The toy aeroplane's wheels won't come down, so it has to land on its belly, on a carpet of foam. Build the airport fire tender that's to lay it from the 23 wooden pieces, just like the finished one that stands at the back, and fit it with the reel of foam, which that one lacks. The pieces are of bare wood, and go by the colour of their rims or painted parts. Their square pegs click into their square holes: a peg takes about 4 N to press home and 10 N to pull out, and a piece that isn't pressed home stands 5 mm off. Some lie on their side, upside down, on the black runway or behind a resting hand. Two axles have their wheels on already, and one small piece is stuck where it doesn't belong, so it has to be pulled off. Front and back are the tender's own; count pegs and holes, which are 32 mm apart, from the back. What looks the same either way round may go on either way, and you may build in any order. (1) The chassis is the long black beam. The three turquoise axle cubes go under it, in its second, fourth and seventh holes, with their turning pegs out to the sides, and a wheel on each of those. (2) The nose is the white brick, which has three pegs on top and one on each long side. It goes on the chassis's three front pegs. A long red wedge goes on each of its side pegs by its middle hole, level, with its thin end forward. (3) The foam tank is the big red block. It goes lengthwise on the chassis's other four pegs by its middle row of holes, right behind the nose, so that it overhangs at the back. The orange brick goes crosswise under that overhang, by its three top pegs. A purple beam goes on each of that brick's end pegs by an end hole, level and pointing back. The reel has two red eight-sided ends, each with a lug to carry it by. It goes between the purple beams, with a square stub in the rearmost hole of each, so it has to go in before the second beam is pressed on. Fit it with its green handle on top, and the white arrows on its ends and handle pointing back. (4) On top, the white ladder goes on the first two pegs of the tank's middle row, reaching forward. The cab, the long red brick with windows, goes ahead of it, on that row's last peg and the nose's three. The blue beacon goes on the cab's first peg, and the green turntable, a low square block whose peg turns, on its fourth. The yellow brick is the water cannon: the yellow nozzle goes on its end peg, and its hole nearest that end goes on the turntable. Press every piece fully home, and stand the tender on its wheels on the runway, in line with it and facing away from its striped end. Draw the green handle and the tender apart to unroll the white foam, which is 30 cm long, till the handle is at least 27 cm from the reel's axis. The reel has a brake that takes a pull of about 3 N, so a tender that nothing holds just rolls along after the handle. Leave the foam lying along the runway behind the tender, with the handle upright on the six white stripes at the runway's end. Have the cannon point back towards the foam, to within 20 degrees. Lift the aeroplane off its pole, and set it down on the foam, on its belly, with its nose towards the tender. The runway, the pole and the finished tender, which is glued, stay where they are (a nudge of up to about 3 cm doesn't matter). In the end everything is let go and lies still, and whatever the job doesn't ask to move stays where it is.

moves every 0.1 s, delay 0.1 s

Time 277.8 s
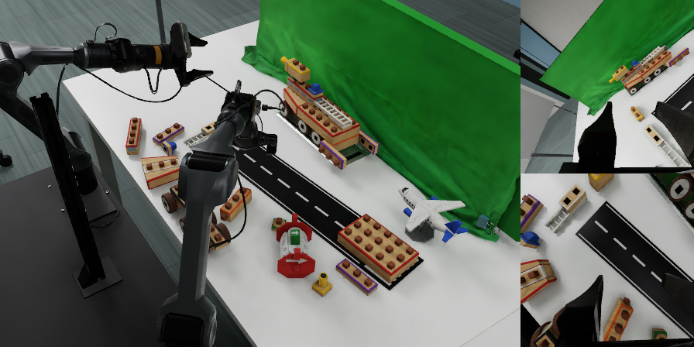C542 R489728520504593537600499492098 L463683560579535550519565426075

R504501500 L488548491503506531500
R502501500 L484556483500510536500
L478564475499515542500
L473563464496521543508
R502501500 L470558457494525542508
